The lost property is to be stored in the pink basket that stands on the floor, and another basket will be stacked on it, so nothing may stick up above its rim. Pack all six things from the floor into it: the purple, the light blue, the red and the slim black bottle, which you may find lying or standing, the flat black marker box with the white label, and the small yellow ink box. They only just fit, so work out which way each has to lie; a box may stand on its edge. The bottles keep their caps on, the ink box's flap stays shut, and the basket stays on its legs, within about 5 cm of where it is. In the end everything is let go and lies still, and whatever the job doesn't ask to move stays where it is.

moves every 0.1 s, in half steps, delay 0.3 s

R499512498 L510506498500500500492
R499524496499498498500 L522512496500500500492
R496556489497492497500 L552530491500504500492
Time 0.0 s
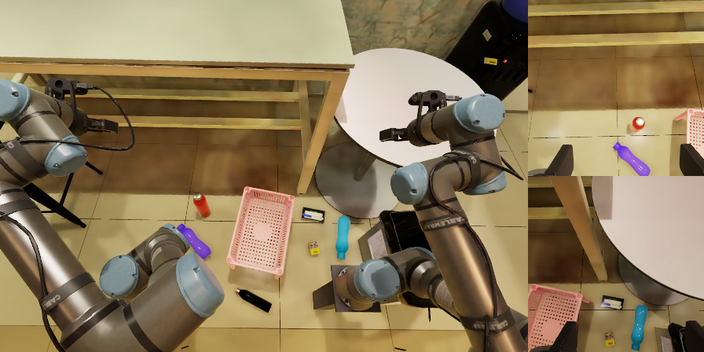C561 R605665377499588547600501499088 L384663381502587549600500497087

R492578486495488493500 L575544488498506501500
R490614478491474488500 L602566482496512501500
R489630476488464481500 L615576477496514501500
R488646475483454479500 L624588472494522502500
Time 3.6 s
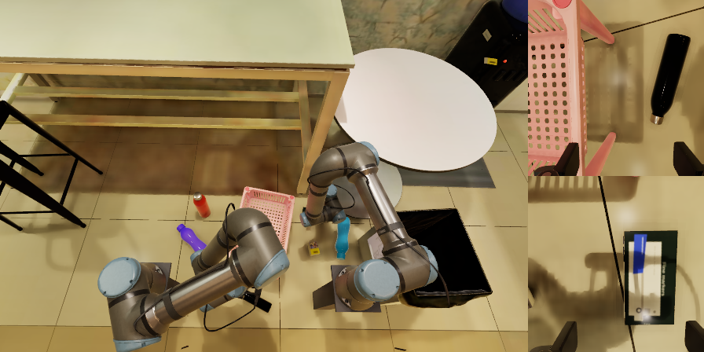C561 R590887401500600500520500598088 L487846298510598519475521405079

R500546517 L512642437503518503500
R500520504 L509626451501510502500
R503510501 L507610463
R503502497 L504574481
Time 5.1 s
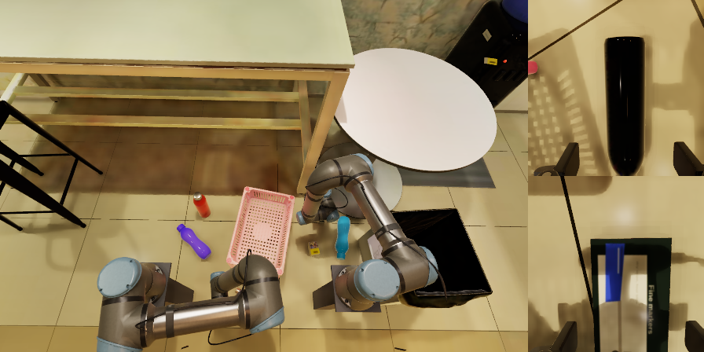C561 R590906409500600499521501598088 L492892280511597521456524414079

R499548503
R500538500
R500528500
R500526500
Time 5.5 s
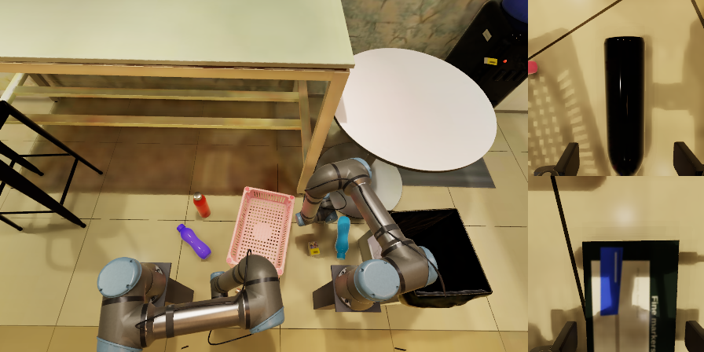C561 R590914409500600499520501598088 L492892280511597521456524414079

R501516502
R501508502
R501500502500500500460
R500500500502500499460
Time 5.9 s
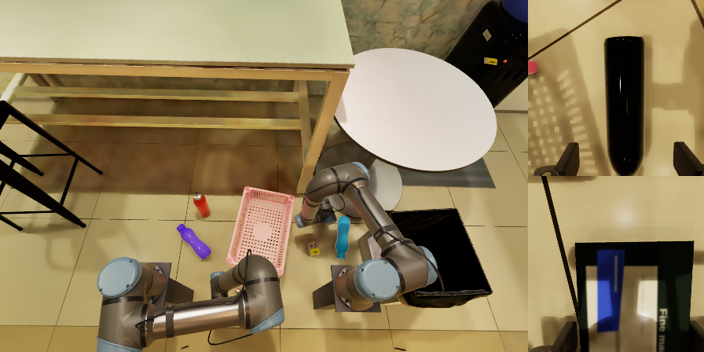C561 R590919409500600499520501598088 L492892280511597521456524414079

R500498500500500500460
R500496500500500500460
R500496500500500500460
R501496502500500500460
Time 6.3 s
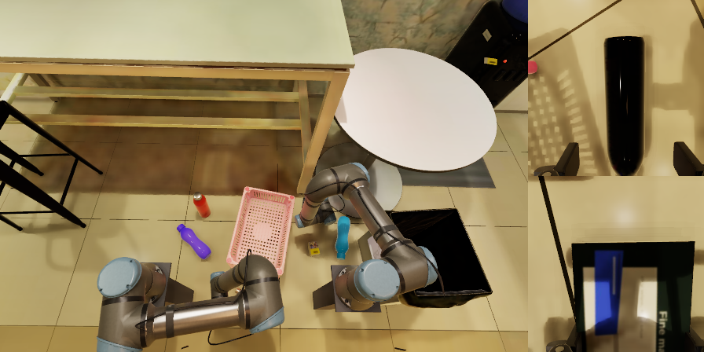C561 R590920409500600500520500598072 L492892280511597521456524414079

R500496506
R498498505
R498496507
R498498505
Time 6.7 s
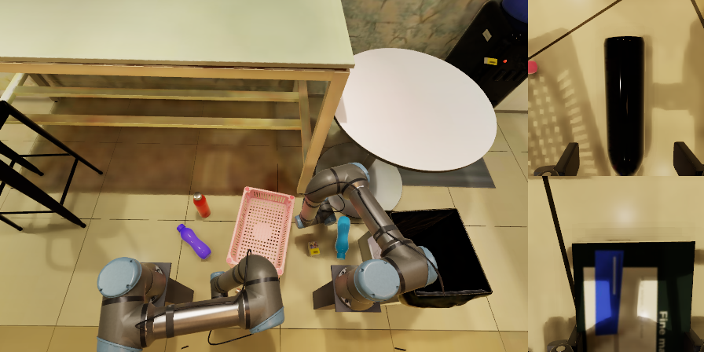C561 R590920408500600499520501598072 L492892280511597521456524414079

R499498503
hold
hold
R500488500
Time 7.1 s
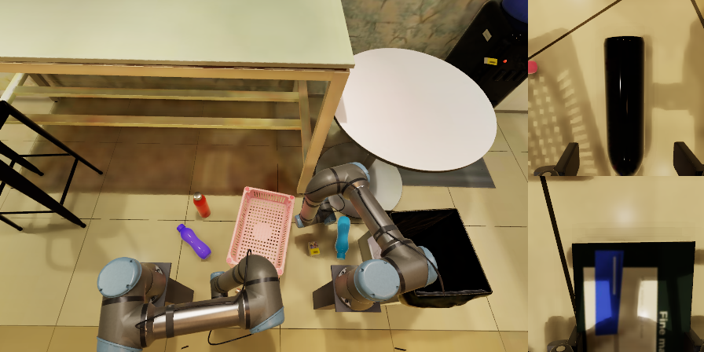C561 R590919409500600500520500598072 L492892280511597521456524414079

R500476500
R501442502
R499416503
R494380502
R491364499
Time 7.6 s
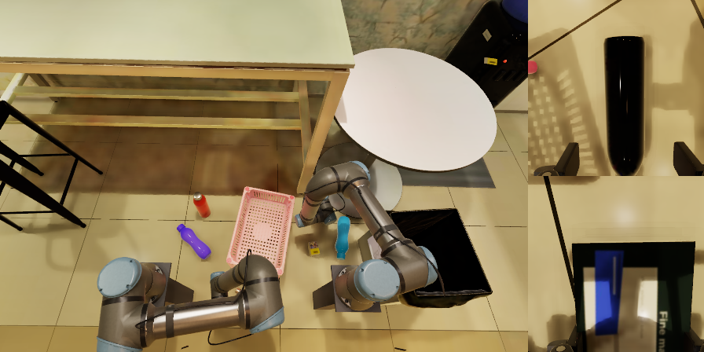C561 R590915409500600499520501598072 L492892280511597521456524414079

R482350498
R476350499
R464350496
R459352494
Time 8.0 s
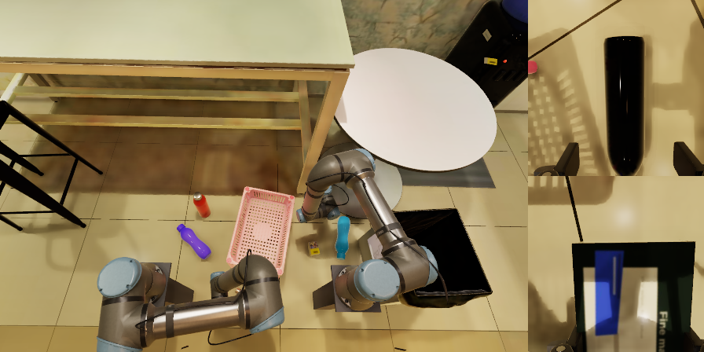C561 R589895409500600499521501598072 L492892280511597521456524414079

R448356492
R441360491
R427368487
R417374485
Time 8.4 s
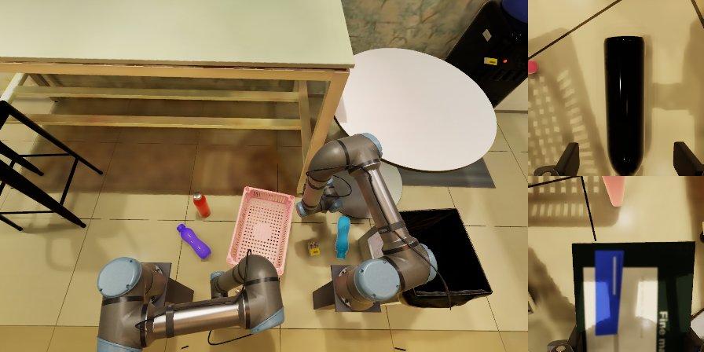C561 R581864408500600500521500598072 L492892280511597521456524414079

R402386484
R395392482
R381406481
R374416478
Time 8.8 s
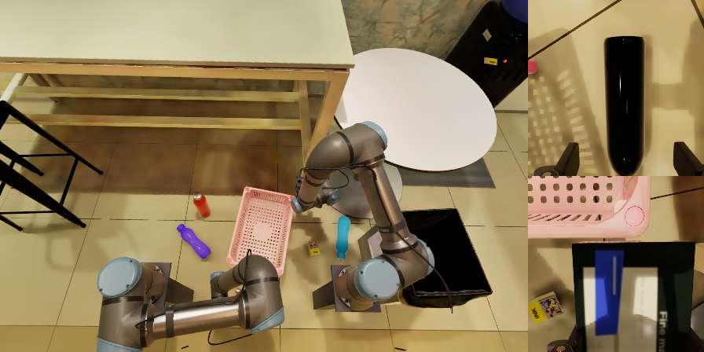C561 R569843406500600500521500598072 L492892280511597521456524414079

R365434477
R364446475
R376464479
R392476481
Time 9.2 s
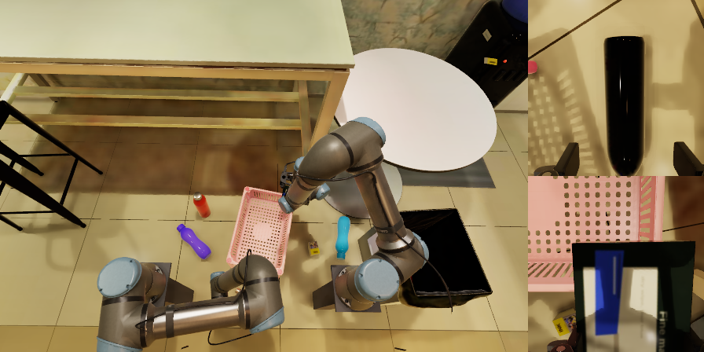C561 R546826402500600500521500598072 L492892280511597521456524414079

R427488489
R450494493
R480498497
R490500497
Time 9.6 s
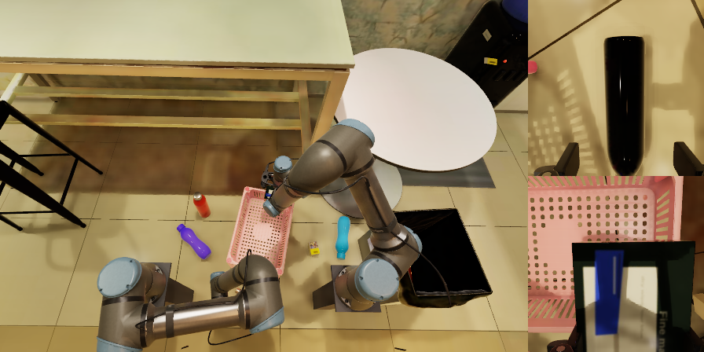C561 R523819398500600500520500598072 L492892280511597521456524414079

hold
hold
R500512500
R500524500
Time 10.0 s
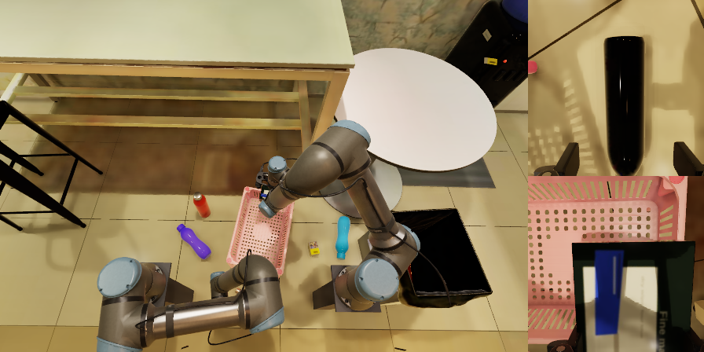C561 R521819398500600500520500598072 L492892280511597521456524414079

R500552500 L501510502
R498574501 L503520501
R498592501 L510548503
R498596501 L515566505
R500598500 L514578509
R499598498 L512576515
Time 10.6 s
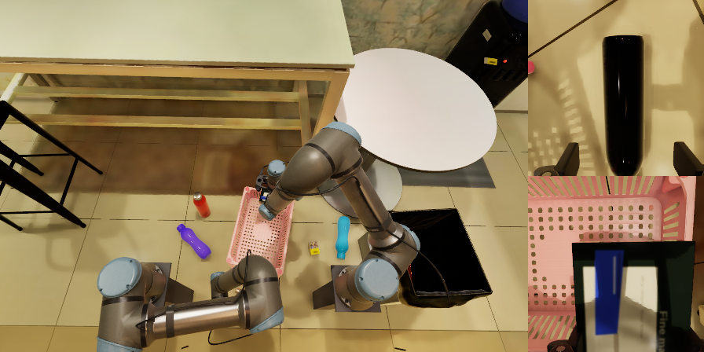C561 R520828398500600500520500598072 L492895280511597521455524414079

R499598498 L508560514
R501600497 L506544510
R502600499 L505530507
R502598499 L505530507
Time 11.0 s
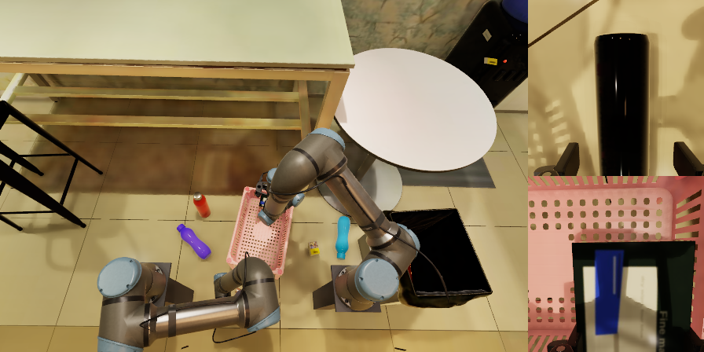C561 R520846398500600500520500598072 L494908281511597521455524414079

R502582499 L503526507
R502568499 L503522507
R502548499 L504512505
R502538499 L503508503
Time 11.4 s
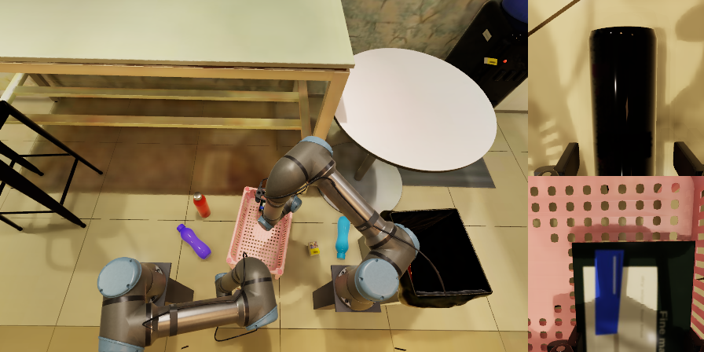C561 R520865398500600500520500598072 L495915283511597521455524414079

R503528497 L503502501502498499460
R501526497 L501498502502498499460
R502518499500502500517 L500496500500498500460
R502510499500502500517 L502496499500500500460
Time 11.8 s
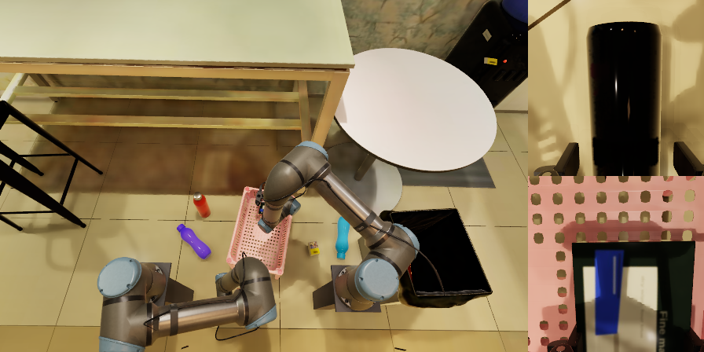C561 R520872398500600500520500598072 L495917283511597521456524414079

R502504499500500500517 L504496500500500500460
R502504499500500500512 L505496502500500500460
R502504499 L505496502500500500460
R502504499 L505498502
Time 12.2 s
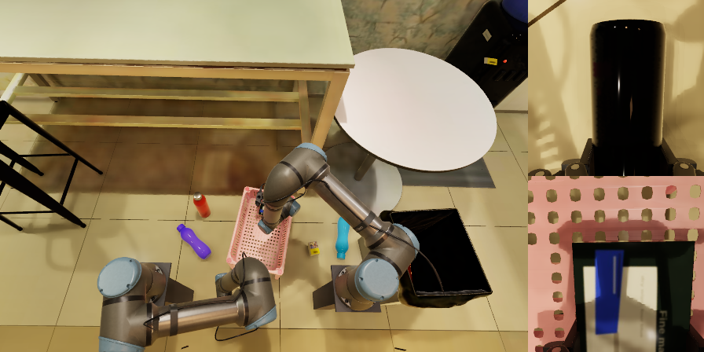C561 R520874398500600500521500598088 L495917283511597522456524413051

hold
hold
hold
hold
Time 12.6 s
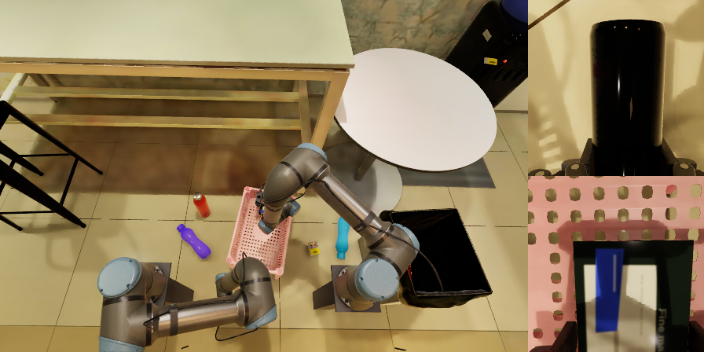C561 R520875398500600500521500598088 L495916283511597522456524413051

R500488500 L502488499
R500476500 L500476500
R500450500 L500442500
R498432501 L498418501
R506416500502496499500 L498384505499498498490
R513410499501494497500 L494366511
R550406491502478493500 L491352521501494497490
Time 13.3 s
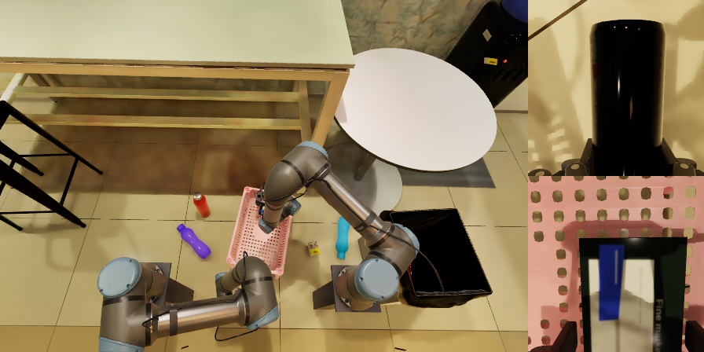C561 R520870398500600500521500598088 L495910283510597522456524414051

R580408484500466489500 L487352527501494497490
R619428476499452485500 L481356539501492497490
R632446475496446484500 L476358548501492497490
R648472471494442483500 L472364562502492499490
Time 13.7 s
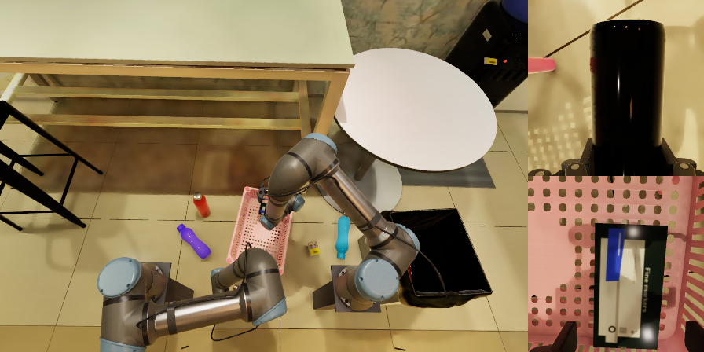C561 R526854396503600500513500599088 L494885286511597522458525413051

R647484470493440481500 L469370570502492499490
R649504469489442483500 L469380587502494499490
R649514469487442482500 L470388595503492497490
R648532467483442483500 L479402613503492497490
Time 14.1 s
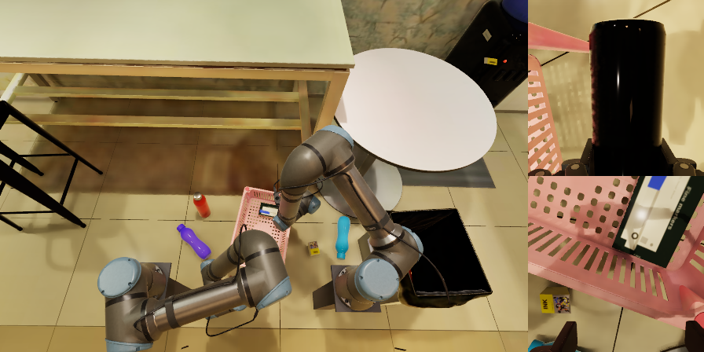C561 R551845391513599500478503598088 L489859295511597523462526411051

R645540466480442482500 L484412622504492499490
R640556468476442483500 L498428634502494499490
R636566469474444482500 L505438635502494499490
R626582471472444483500 L518454641502492499490
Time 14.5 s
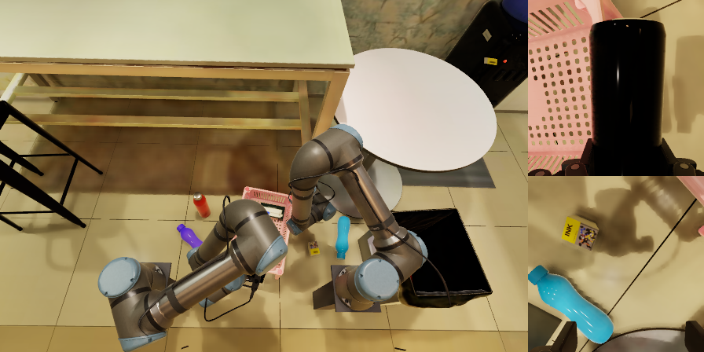C561 R578849386525597498445516582088 L485839313511596526467528410051

R620590473470444484500 L527462644504492499490
R604606475470448488500 L539476646504492499490
R592616478470452488500 L542482644504492499490
R566610483478468493500 L551492643504492500490
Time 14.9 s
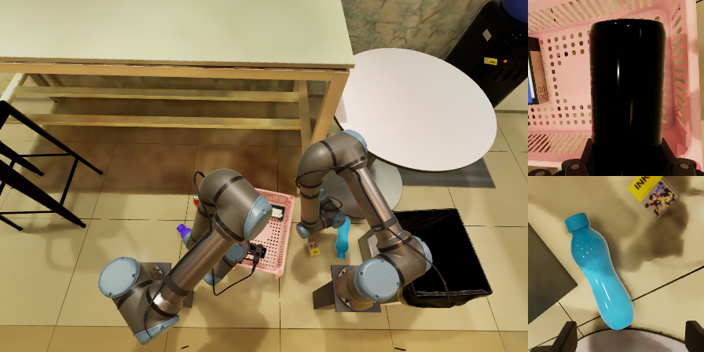C561 R603862380537593493422535553088 L486828339510596528471529409051

R551598487485480495500 L554498642504492500490
R528568494495494498500 L562508639504494500490
R516546496 L563514637502494499490
R506518498 L563528630503494501490
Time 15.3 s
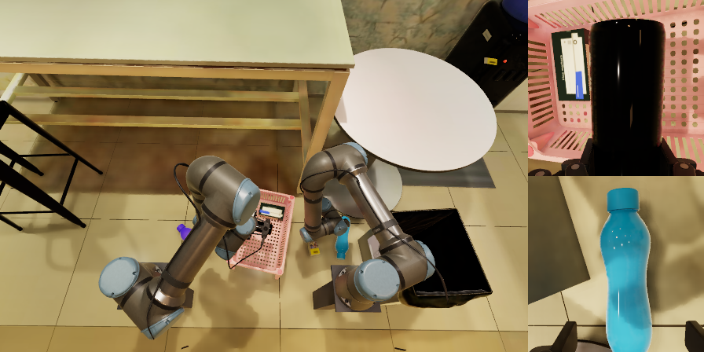C561 R619882376545589489414546523088 L495826365509595530476532408051

R504508499 L561538625503494501490
L549552601
L538558577
L520554542
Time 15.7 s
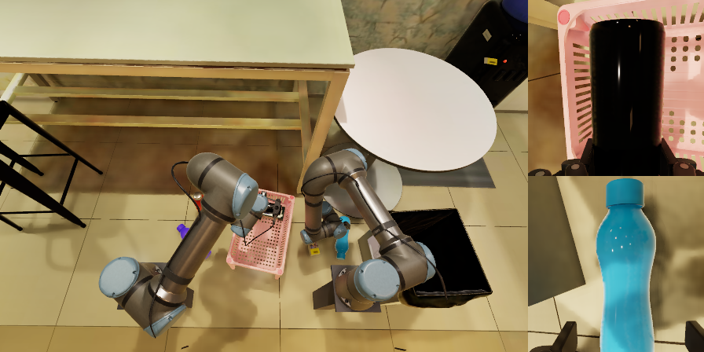C561 R621890376546588489414547521088 L507828391508594533479534408051

L511542524
L500524506
L499512503
L497504497
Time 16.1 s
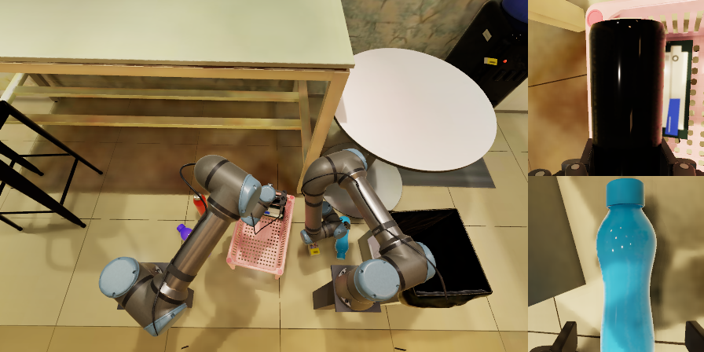C561 R622890376546588489414547521088 L514837404507594534480535408051

L497504499
L497504499
hold
hold
hold
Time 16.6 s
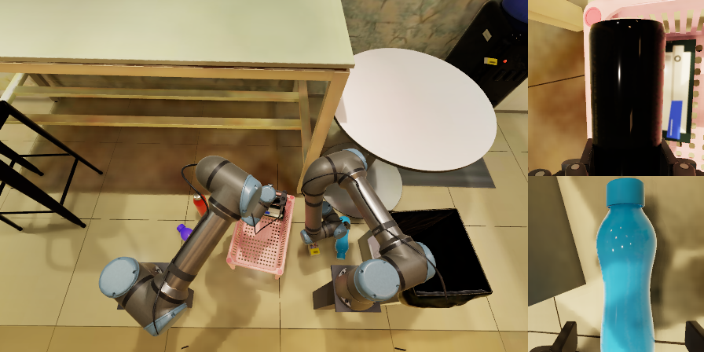C561 R622890376546588489415547521088 L514839404507594534480534408051

hold
R504508499
R508518499
R521544494
R529562491
R538576488500498500500
R538578488
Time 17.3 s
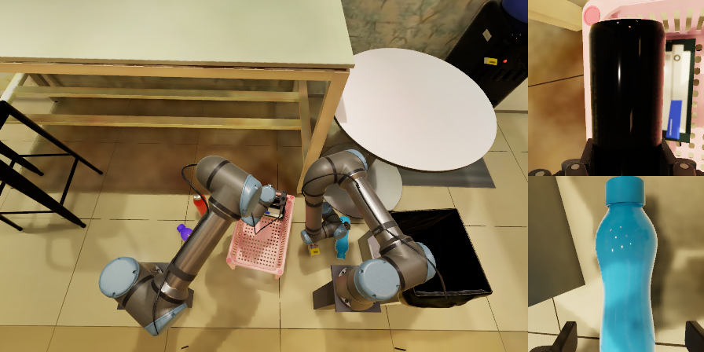C561 R623892375546588489414547521088 L514839404507594533480534408051

R532564490 L503512501
R525550493 L506526504
R518534495 L508558510
R515530494 L508582516
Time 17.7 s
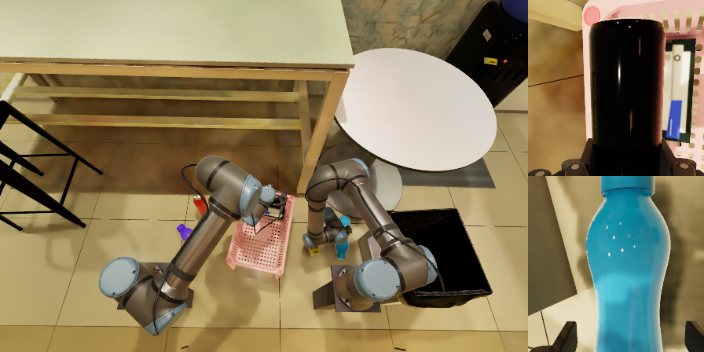C561 R629905374546588489414547520088 L514840404507594533480534408051

R511522496 L506586517
R511520496 L505572518
R507512497 L503552514
R504508499 L502540510
